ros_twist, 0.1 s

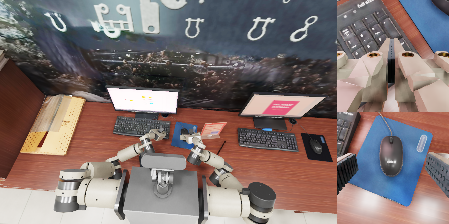R 446 -141 133, 56 13 -82, 23 -97 0, 75. L 485 31 48, 50 -36 -79, -59 -81 0, 0. Camera -84 -19 1308, 52 2 -86, 7 -100 1

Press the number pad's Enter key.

right_twist: {linear: {x: 0.000, y: 0.000, z: 0.000}, angular: {x: 0.00, y: 0.00, z: 0.00}}
right_gripper: {position: 0.076}
left_twist: {linear: {x: -0.025, y: -0.062, z: -0.019}, angular: {x: 0.00, y: 0.00, z: 0.00}}
left_gripper: {position: 0.000}
